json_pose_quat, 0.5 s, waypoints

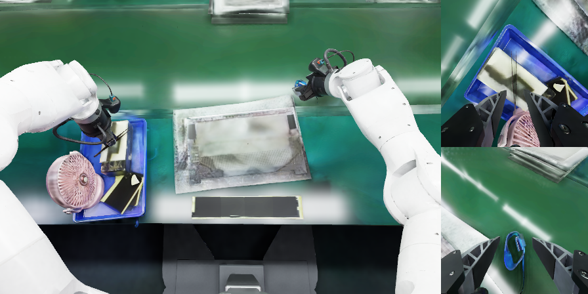R 645 -210 34, 52 38 -76, 65 -75 7, 59. L 432 392 103, -7 7 -100, -73 -68 0, 31. Camera 125 11 832, 35 6 -93, 1 -100 -6
{"right": {"position": [0.645, -0.210, 0.034], "rotation": [0.087, -0.875, -0.340, -0.332], "gripper": 0.059}, "left": {"position": [0.432, 0.392, 0.103], "rotation": [0.016, -0.915, 0.400, 0.044], "gripper": 0.031}}

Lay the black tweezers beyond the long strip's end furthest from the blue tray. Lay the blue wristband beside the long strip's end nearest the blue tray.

{"right": {"position": [0.645, -0.210, 0.026], "rotation": [0.087, -0.876, -0.340, -0.331], "gripper": 0.058}, "left": {"position": [0.434, 0.390, 0.095], "rotation": [0.017, -0.915, 0.401, 0.042], "gripper": 0.030}}
